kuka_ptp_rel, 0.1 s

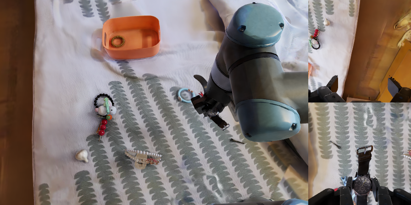R joints 70 -116 132 -107 -91 -16, 314 -237 178, -1 0 -100, 6 100 0, 37. L joints 72 -126 111 -103 -82 -14, 375 321 430, 48 1 -88, 1 100 2, 88. Camera 144 3 760, 39 -17 -91, -39 -92 0

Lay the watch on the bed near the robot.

R: PTP_REL {A1 0.66, A2 -0.08, A3 5.53, A4 -5.49, A5 0.22, A6 -0.45}
R: GRIP(0.0)
